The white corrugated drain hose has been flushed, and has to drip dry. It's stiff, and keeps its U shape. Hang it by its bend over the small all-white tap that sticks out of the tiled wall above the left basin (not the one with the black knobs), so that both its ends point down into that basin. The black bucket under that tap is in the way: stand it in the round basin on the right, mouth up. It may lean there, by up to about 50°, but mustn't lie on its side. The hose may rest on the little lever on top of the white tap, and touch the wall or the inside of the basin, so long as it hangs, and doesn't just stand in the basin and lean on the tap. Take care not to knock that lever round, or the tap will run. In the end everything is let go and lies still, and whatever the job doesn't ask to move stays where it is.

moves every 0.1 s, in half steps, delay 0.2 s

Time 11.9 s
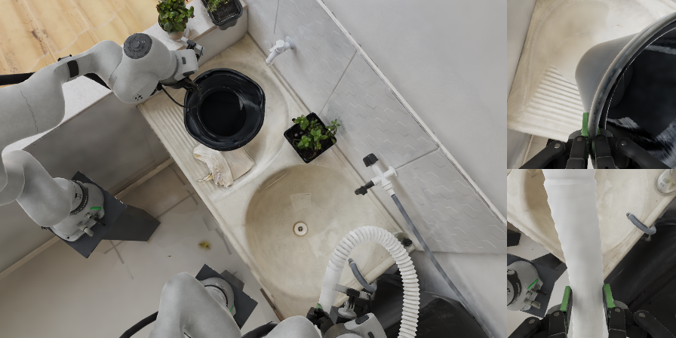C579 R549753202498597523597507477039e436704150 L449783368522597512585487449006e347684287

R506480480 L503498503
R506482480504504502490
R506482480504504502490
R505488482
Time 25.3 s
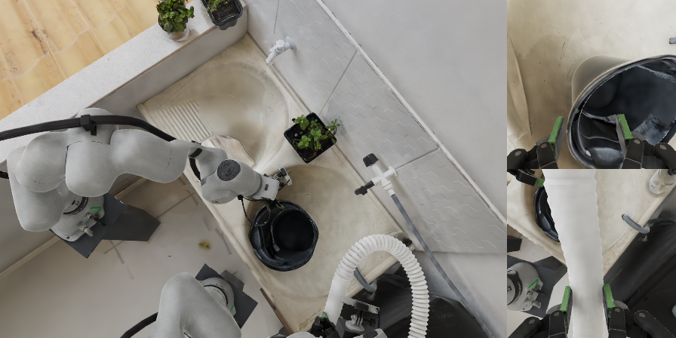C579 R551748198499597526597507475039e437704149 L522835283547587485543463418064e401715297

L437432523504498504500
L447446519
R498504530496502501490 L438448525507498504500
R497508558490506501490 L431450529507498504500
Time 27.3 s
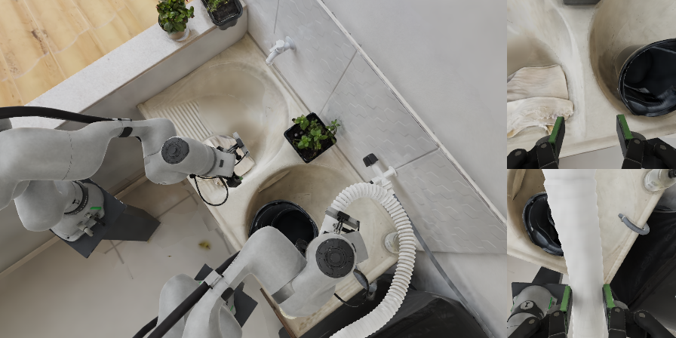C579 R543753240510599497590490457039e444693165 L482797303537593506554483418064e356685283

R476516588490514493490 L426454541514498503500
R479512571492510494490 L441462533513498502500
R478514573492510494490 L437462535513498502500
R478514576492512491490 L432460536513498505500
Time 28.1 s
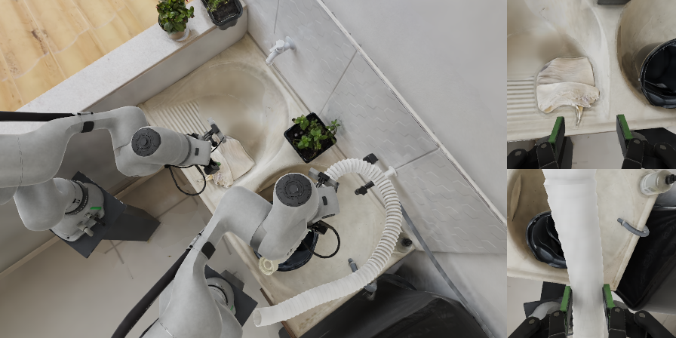C579 R534758261521597488582476448039e447688175 L464784313534593514560490421064e336684275

R477512584492512483490 L423462547514500503500
R482510569492508488490 L439470538513502502500
R481512573495508488490 L436468540513502502500
R480512576498510486490 L431470543514502503500
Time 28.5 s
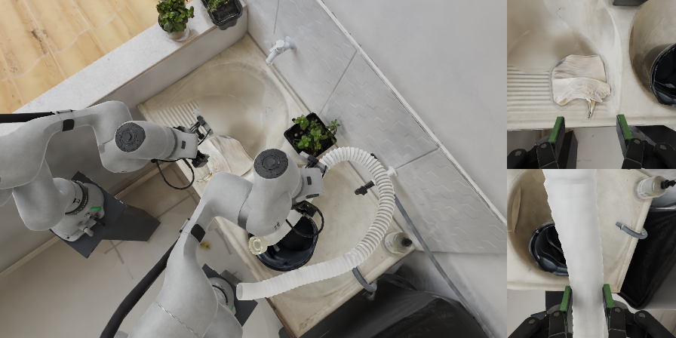C579 R531760270527595484577469445039e448687180 L456780317532593517563493423064e328685271

R476514585498510483490 L422466548514502503500
R481512567498508486490 L438472542513502502500
R479514571498506486490 L435472542513502502500
R478514576502508485490 L429474544513502502500
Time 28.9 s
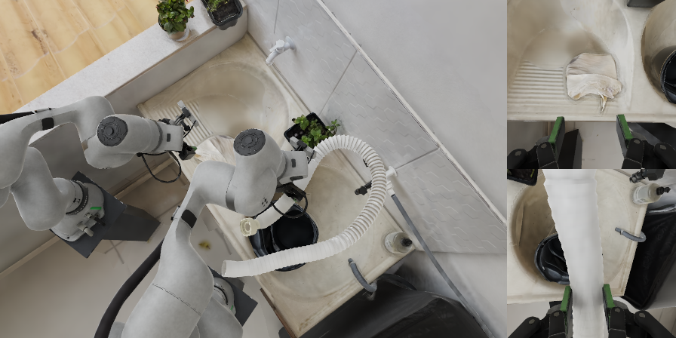C579 R526763280535592483572462442039e450686185 L447775322531593521566495425064e319687267

R473516585502508482490 L422472551513500505500
R478514570502506487490 L438476542511502503500
R476516571502506487490 L435476544513500502500
R476516577506506486490 L431476546513500502500
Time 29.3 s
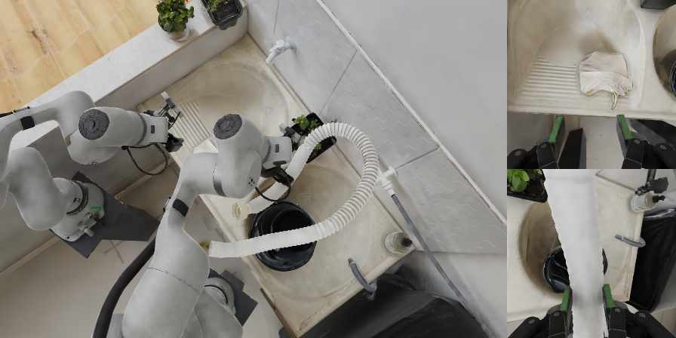C579 R522765291543589483566456438039e452685191 L437772327531592524568496427064e311691263

R473518588508506482490 L420476552513498502500
R478514570505504487490 L436480543511502503500
R476516574506504489490 L432480544510500502500
R477516578510504488490 L429480547510500502500
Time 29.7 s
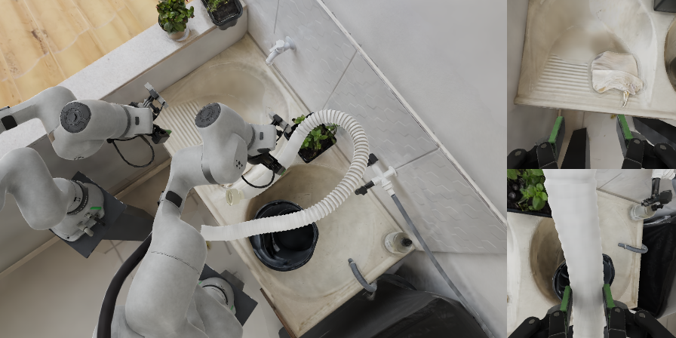C579 R517767301551585486560453435039e454684197 L428769332530592526571497430064e304695258

R473516588513504485490 L419478554513498502500
R478514570509502489490 L436480546513500502500
R476516574510502490490 L432478544513500502500
R477516578512502489490 L428478546511498503500
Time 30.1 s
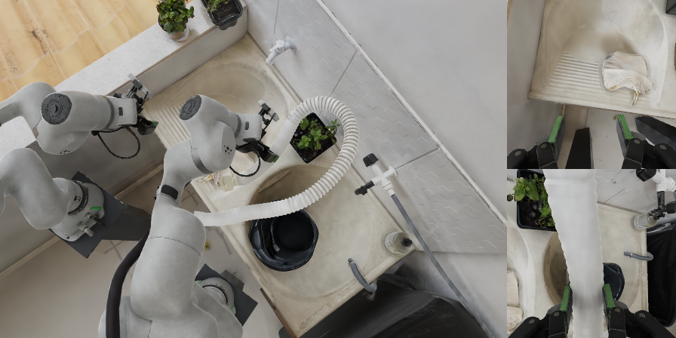C579 R512770311558581491555453431039e457684203 L418766338530591528574497433064e299700253

R474518590516500488490 L419476554511498503500
R479516571512500492490 L435480544511500503500
R479518574512500492490 L433478546511500503500
R482518580515500489490 L429478547511498503500
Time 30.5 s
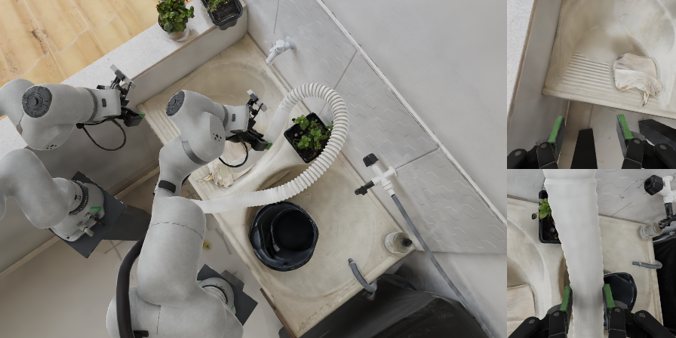C579 R508772322564577498552455428039e461685209 L408764343530590531577497436064e295705248

R477520593519500488490 L419476554511496503500
R482520574513500493490 L433480546510498505500
R483522576513500493490 L431478546510498505500
R486522582516498491490 L426478547511498506500
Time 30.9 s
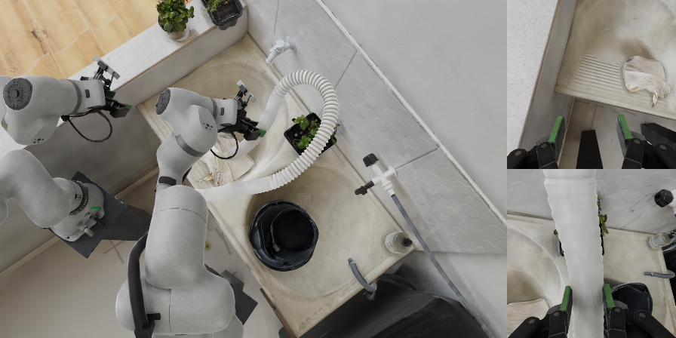C579 R503774334569572507550459424039e465686217 L397761350529590533580496440064e293709243

R484522594519498488490 L416474554511496506500
R488522575514498492490 L432478544510498505500
R489526576514498492490 L431474546510498505500
R490526580516498491490 L426472550511498506500
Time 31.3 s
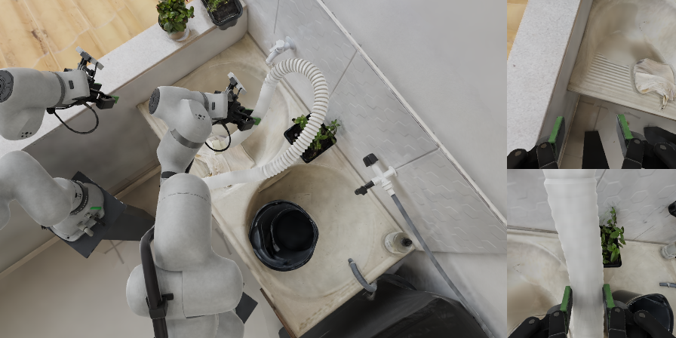C579 R500776344573567515550463422039e468688223 L388759354529589535582496443064e293712240

R488528590519498488490 L415468555511496506500
R493526572514500492490 L431472546510498507500
R497532573515500489490 L452476534508500506500
R502532578516500488490 L475480523507504507500
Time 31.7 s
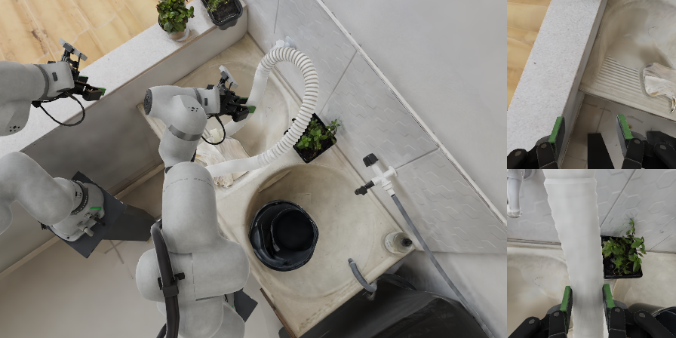C579 R495779356575561526552470420039e471692232 L377757360528588538584496447064e293715236

R500534588519498485490 L485484516508504509500
R503530568513500488490 L488484517507504510500
R505534569513500485490 L488484517507504510500e504492504
R506536574516500482490 L490486515505504509500e503492506
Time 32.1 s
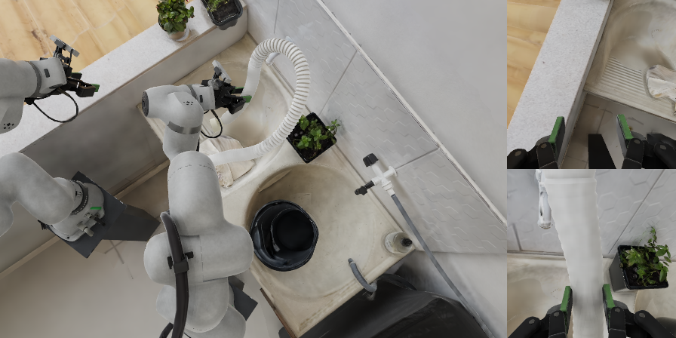C579 R492783366576555535554476419039e473696239 L375756361528588539585496447064e294716235

R504540584520500481490 L494490511503502506500
R508534564515502484490 L498496507
R508540567516502485490 L501500504
R507540572519502482490 L503502503
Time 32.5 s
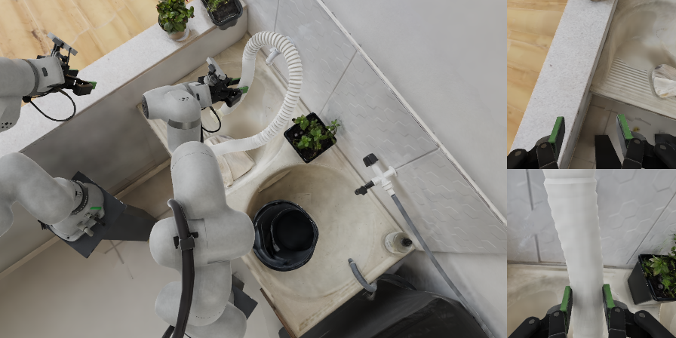C579 R489789377577545545557482420039e473703248 L374754363526587541584500446064e294715235

R507544581523500481490 L504502502
R511536561516502482490 L503502500
R511542564519502482490
R513542567522500482490
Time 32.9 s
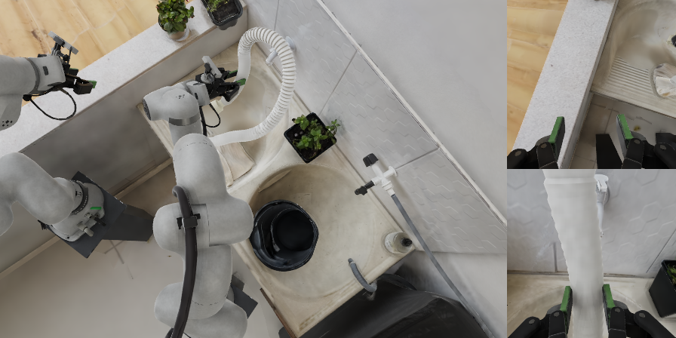C579 R487794387577536552559488420039e472711256 L374755363525588540584501446064e295714236

R513542570523500481490
R516536556518502484490
R518534549516502485490
R518526543516502485490
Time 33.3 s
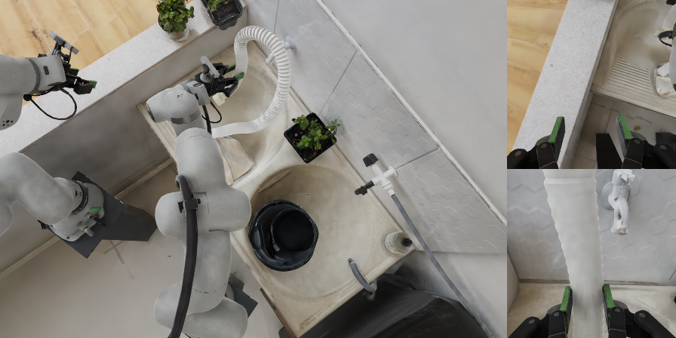C579 R485799395577527558562494421039e471718262 L374755363525588540584501446064e295714236

R521520538516502485490
R522518532515504486490
R520516528510504488490
R519514523510504488490
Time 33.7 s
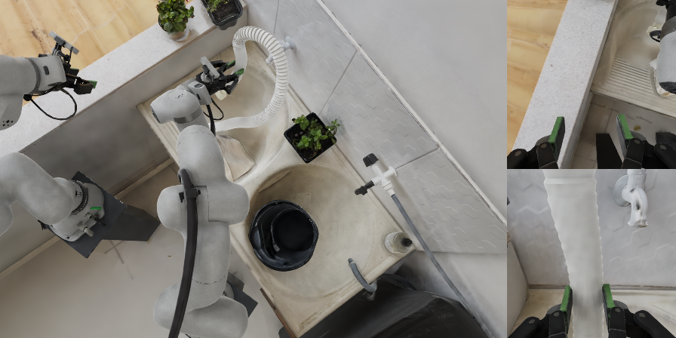C579 R485804401576520562564498423039e470724266 L374755363525588540584501446064e295714236

R519512520509506489490
R521510519509506489490
R521510519508506488490
R521508513508504488490
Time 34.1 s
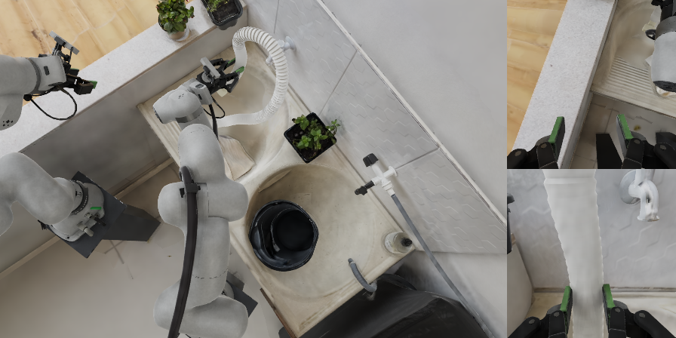C579 R485806404575517564565502424039e469728269 L374755363525588540584501445064e295714236

R521506508505506487490 Le490506504
R520504504503506489490 Le490506504
R521500502503506489490
R520498501503506489490
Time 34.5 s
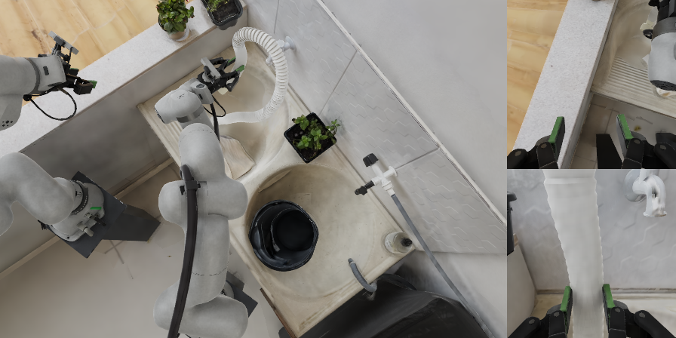C579 R485807406575515565565503424039e469731270 L374754363525588541584501445064e294714236

R521498499500506489490
R516500499500506492490
R508502500500504494490
R504500502
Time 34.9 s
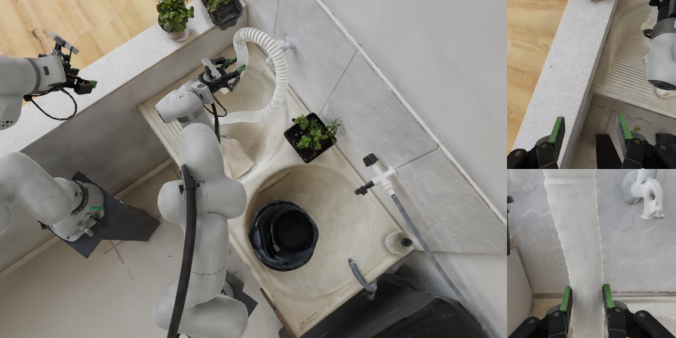C579 R487807406576511564564502423039e468732270 L374754363526588541584500446064e293714236

hold
hold
hold
hold
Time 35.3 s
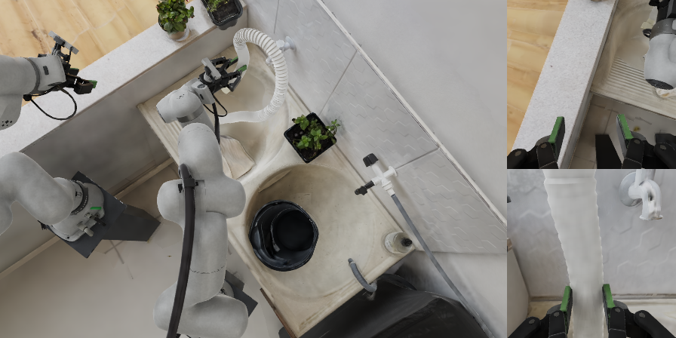C579 R487807407577510563563502422039e467733271 L374754363526588541584500446064e293715237

hold
hold
R523506516500500497490
R547512533
R568518549503500494490
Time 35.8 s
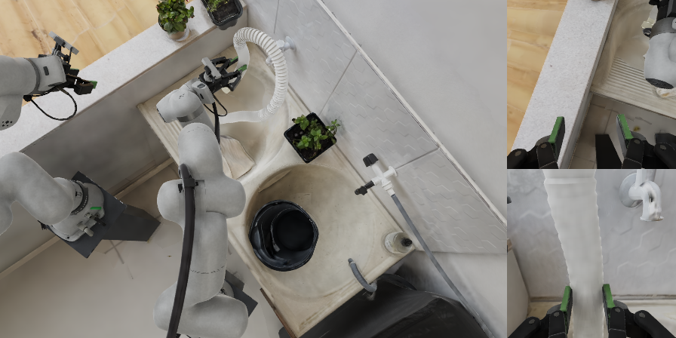C579 R488807407577510563563501422039e467734271 L374754363526588541584500446064e293715236

R574526562504498496490
R571532565504498496490
R560532562
R549530555
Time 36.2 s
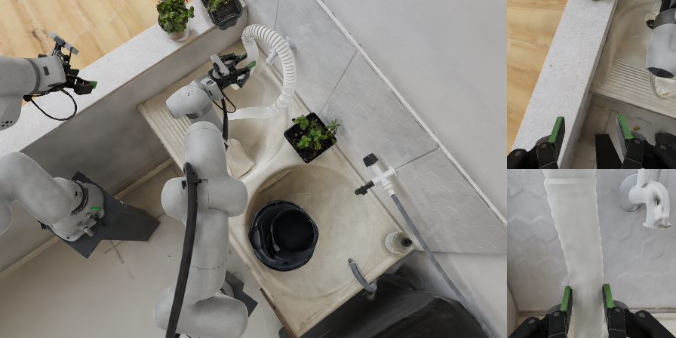C579 R497808411579506562562500421039e469739273 L374754363526588540584500446064e293715236

R530522543503496500490
R519524535
R512528527
R509530522
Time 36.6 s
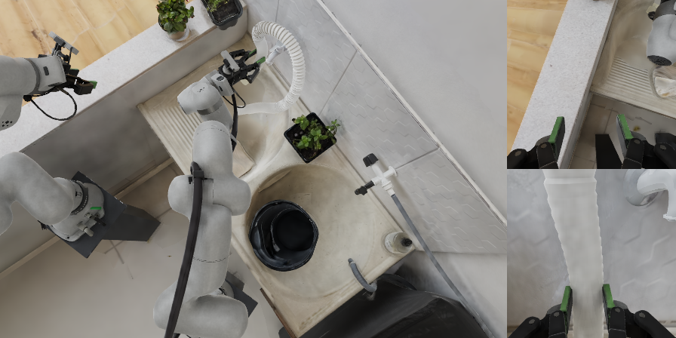C579 R505811417579503561561500421039e470748275 L374755363526588540584500446064e293715236

R505524517
R504522516
R500522514
R498522513
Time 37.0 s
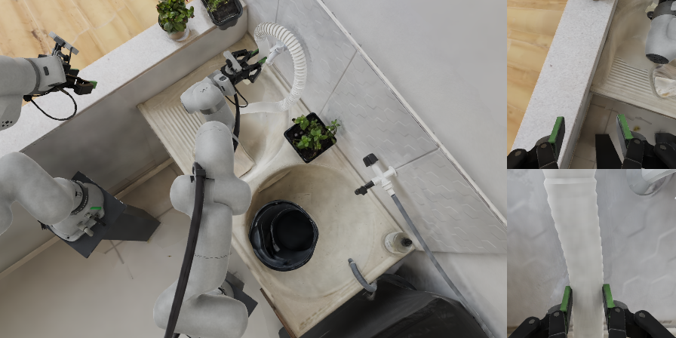C579 R506814419579503561561501421039e470753276 L374755363526588540584500446064e293715236

R498524513
R500524511
R500520511
R500514511
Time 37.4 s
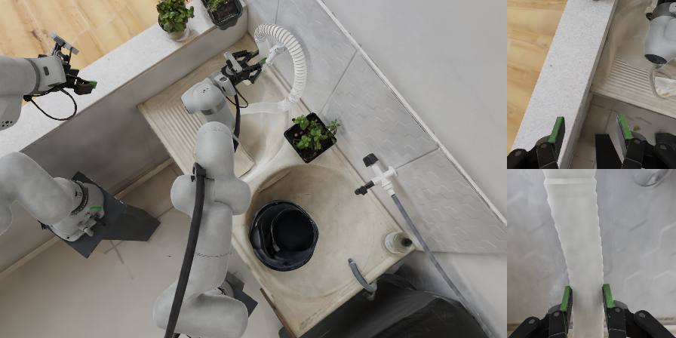C579 R506817419579503561561501421039e470756277 L374755363526588540584500446064e293715236

R498508510
R498506510
R498504510
R498506510
